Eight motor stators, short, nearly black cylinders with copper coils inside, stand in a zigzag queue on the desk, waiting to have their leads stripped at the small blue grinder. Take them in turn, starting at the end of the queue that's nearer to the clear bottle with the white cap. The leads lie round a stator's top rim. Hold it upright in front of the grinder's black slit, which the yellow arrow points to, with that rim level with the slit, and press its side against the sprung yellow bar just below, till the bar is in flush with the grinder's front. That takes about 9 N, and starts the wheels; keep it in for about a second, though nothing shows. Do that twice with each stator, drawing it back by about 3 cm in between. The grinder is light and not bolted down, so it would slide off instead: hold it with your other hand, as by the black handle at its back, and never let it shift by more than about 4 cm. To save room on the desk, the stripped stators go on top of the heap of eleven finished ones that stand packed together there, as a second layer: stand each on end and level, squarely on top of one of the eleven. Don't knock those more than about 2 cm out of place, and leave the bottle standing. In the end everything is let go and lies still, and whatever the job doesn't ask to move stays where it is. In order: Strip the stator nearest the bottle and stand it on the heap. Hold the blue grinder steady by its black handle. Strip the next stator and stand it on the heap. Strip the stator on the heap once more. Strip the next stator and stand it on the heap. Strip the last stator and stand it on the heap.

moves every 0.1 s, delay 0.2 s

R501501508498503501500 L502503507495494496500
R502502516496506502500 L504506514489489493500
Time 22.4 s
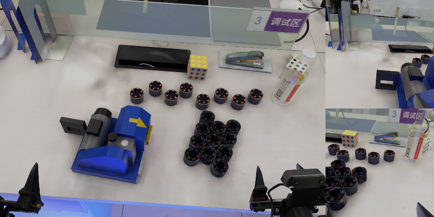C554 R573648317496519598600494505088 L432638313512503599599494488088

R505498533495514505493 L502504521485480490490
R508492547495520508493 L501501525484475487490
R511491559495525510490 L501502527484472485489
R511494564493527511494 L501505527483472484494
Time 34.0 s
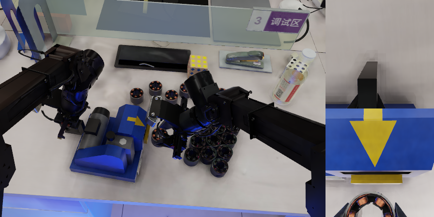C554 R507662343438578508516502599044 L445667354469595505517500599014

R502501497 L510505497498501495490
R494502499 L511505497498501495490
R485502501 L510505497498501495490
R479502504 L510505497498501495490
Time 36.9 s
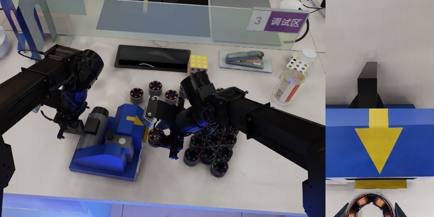C554 R505662343437577508516502599044 L445667355469595505516500599014

R527500494500527499490 L513505496497502494490
R527500498500535499490 L512505496497502495490
R527498503501538499490 L512505496497502495490
R528498503501538499490 L512505496498502494490
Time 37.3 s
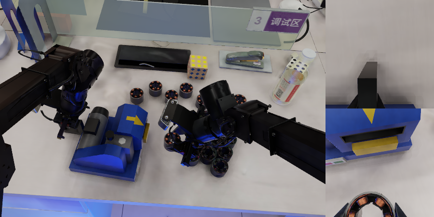C554 R515661340441578521536503593044 L445667355469595505516500599014

R530499502501539499490 L512505496498502494490
R531499502502539499490 L513505496498502495490
R531499502502539499490 L512505496497502495490
R532498502502540499490 L512505496497502495490
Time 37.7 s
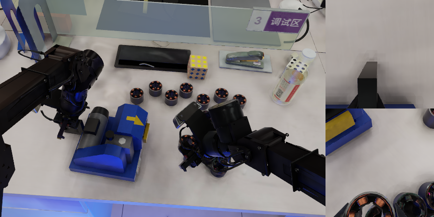C554 R524661338457579545574502568044 L445667355469595505516500599014

R533498501501540499490 L512505496497502495490
R534499499501540498490 L512505496497502495490
R536500497501540497490 L512505496497502495490
R537500496501540497490 L512505496498502495490
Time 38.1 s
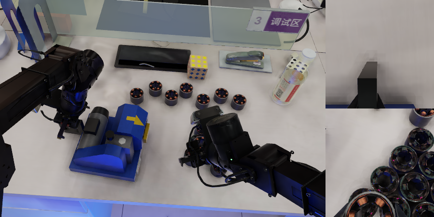C554 R534660337481578559596502528044 L445667355469595505516500599014

R537499496501541497490 L512505496498502495490
R531499494502537496490 L512505496498502495490
R527503490502532496490 L512505496497502495490
R518506487502520495490 L512505496497502495490
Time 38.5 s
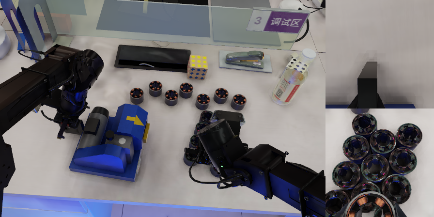C554 R543660335506579561599502488044 L445667355469595505516500599014

R511505488502511495490 L512505496497502495490
R508503494502505495490 L512505496498502495490
R511500500502504494490 L512505496498502495490
R511497503503503494490 L512505496498502495490
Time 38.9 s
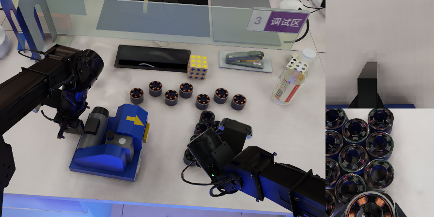C554 R546662329520580557593502464044 L445667355469595505516500599014

R510497503503503494490 L512505496497502495490
R510497503503503494490 L512505496497502495490
R511497503503503494490 L512505496497502495490
R509498502502502495490 L512505496498502495490
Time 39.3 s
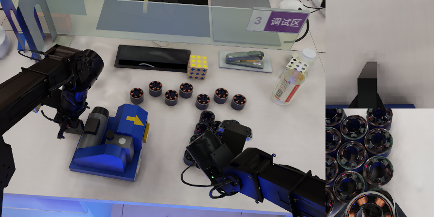C554 R546663329521580557593502463044 L445667355469595505516500599014

R505500501501501496490 L512505496498502495490
R503500500 L512505496498502495490
L512505496497502495490
L512505496497501495490
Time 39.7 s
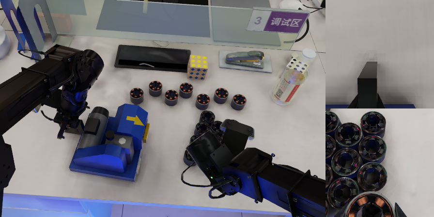C554 R548662330525577558592499461044 L445667355469595505516500599014

L512505496497502495490
L512505496498502495490
L512505496498502495490
R497504499 L512505496498502495490
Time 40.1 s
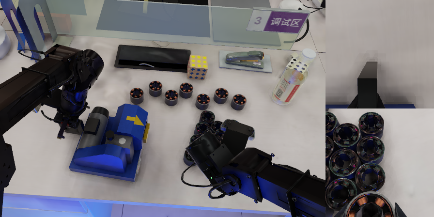C554 R548662330526577558592498461044 L445667355469595505516500599014

R494508497 L512505496498502495490
R493510497 L512505496498502495490
R495509499 L512505496497501495490
R497505501501501501514 L512505496497501495490
R498502501501500501513 L512505496497502495490
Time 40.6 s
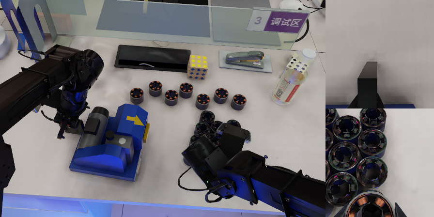C554 R547665328527577557592497461044 L445667355469595505516500599014

R499500501501500501510 L512505496498502494490
R498502499 L512505496498502495490
R498502498 L512505496498502495490
R498502498 L512505496497501495490
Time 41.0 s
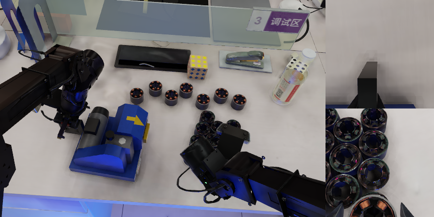C554 R547665329527576559592498460056 L445667355469595505516500599014

R499494499 L512505496497501495490
R499487499 L512505496498502495490
R498473499498494501500 L512505496498502495490
R499465499496488500500 L512505496498502494490
R503473507495483499500 L512505496498501495490
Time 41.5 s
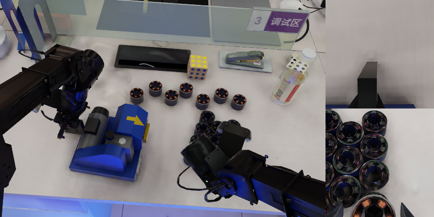C554 R547661329526576559592499461056 L445667355469595505516500599014

R507486515495481499500 L512505496497501495490
R513500530494477499500 L512504496497501495490
R515505543495473500500 L512504496497502495490
R517508553496469500500 L512505496498502494490
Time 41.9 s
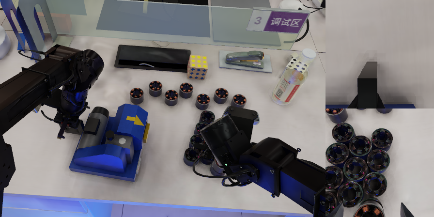C554 R550653333516579559598497478056 L445667355469595505516500599014

R516509557496466500500 L512505496498502494490
R517508558497465500500 L512505496498501495490
R518508557497465501500 L512505496497501495490
R518508555497466501500 L512505496497501495490
